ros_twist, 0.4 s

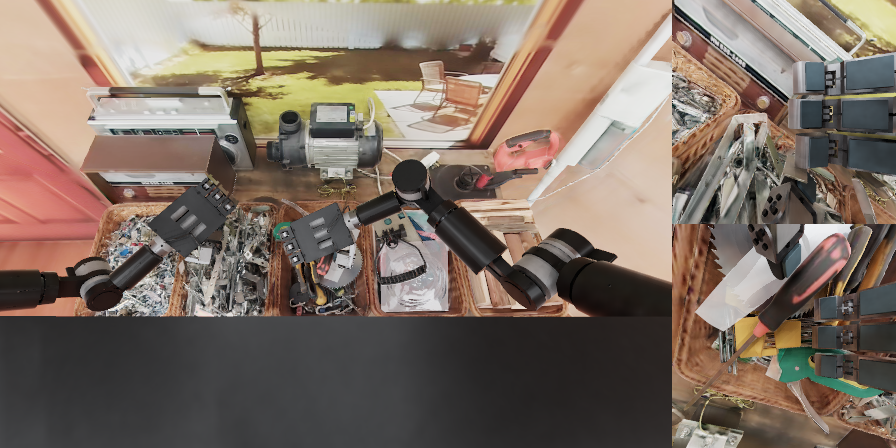R 362 21 69, 37 -25 -90, -35 -93 11, 44, tips -112 -62 133, -109 -112 132, -84 -129 130, -63 -152 127. L 435 292 138, 49 26 -83, 87 -15 46, 0, tips -114 76 121, -82 76 102, -58 93 106, -37 112 100. Base. Head 0 63. Camera 42 0 864, 45 -1 -89, 0 -100 1

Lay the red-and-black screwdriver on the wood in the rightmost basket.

right_twist: {linear: {x: 0.001, y: -0.002, z: -0.008}, angular: {x: -0.01, y: 0.00, z: 0.00}}
right_gripper: {position: 0.043}
right_thumb: {thumb_x: 0.000, thumb_y: 0.000, thumb_z: 0.000}
right_index: {index_x: 0.000, index_y: 0.001, index_z: -0.003}
right_middle: {middle_x: 0.000, middle_y: 0.001, middle_z: -0.003}
right_ring: {ring_x: 0.000, ring_y: 0.000, ring_z: 0.000}
left_twist: {linear: {x: 0.000, y: 0.000, z: -0.010}, angular: {x: 0.00, y: 0.00, z: 0.00}}
left_gripper: {position: 0.000}
left_thumb: {thumb_x: 0.002, thumb_y: 0.002, thumb_z: -0.002}
left_index: {index_x: 0.002, index_y: -0.002, index_z: -0.001}
left_middle: {middle_x: 0.000, middle_y: 0.000, middle_z: 0.000}
left_ring: {ring_x: 0.000, ring_y: 0.000, ring_z: 0.000}
cmd_vel: {linear: {x: 0.000, y: 0.000}, angular: {z: 0.000}}
head: {pan: 0.00, tilt: 0.00}
